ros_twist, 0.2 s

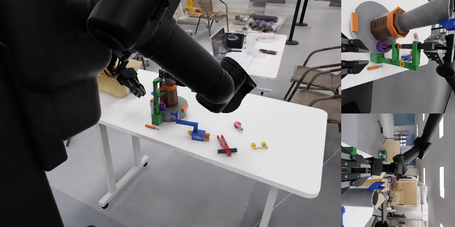R 448 25 230, -8 100 0, 100 8 -1, 12. L 413 126 119, -4 -79 -62, -100 -2 9, 17. Camera -345 -555 631, 70 48 -52, 56 -83 -1

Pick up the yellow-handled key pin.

right_twist: {linear: {x: 0.000, y: 0.000, z: 0.000}, angular: {x: 0.00, y: 0.00, z: 0.00}}
right_gripper: {position: 0.025}
left_twist: {linear: {x: 0.000, y: 0.000, z: 0.000}, angular: {x: 0.00, y: 0.00, z: 0.00}}
left_gripper: {position: 0.017}
